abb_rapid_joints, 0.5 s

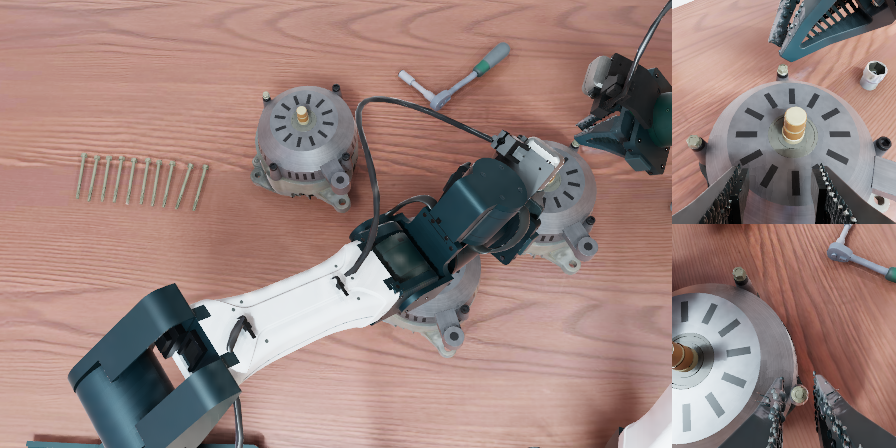R joints -12 113 93 -66 -45 -83, 403 -226 161, 21 67 -71, 95 -32 -2, 16. L joints -55 102 67 2 -7 -8, 324 -145 171, 61 -58 -55, -68 -73 2, 29. Camera -3 1 921, 35 8 -93, 5 -100 -7
T_ROB_R: MoveAbsJ [-12.4,112.7,93.2,-66.4,-44.7,-82.6], vmax, fine, tool0;
T_ROB_R: g_MoveTo 15.6;
T_ROB_L: MoveAbsJ [-54.6,101.9,67.3,1.7,-7.2,-7.7], vmax, fine, tool0;
T_ROB_L: g_MoveTo 29.3;

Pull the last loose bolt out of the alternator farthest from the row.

T_ROB_R: MoveAbsJ [-12.4,112.8,93.1,-66.4,-44.7,-82.6], vmax, fine, tool0;
T_ROB_R: g_MoveTo 16.2;
T_ROB_L: MoveAbsJ [-55.7,102.1,69.2,2.2,-8.4,-6.2], vmax, fine, tool0;
T_ROB_L: g_MoveTo 29.6;
